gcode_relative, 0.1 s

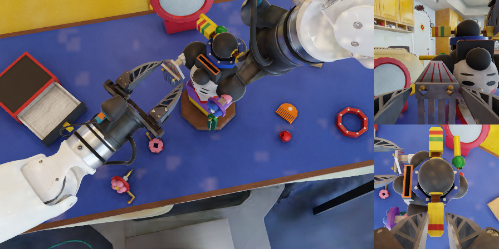R 383 -121 440, 34 24 -91, 58 -81 0, 17. L 421 17 354, 58 -81 9, -81 -59 0, 57. Camera 78 31 1036, 34 -5 -94, -15 -99 0

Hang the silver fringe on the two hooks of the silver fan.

T1 G91 G1 X0.0 Y0.0 Z0.0 A0.0 B0.0 C0.0 S0.0
T2 G91 G1 X-3.7 Y4.1 Z-0.6 A0.0 B0.0 C0.0 S57.4
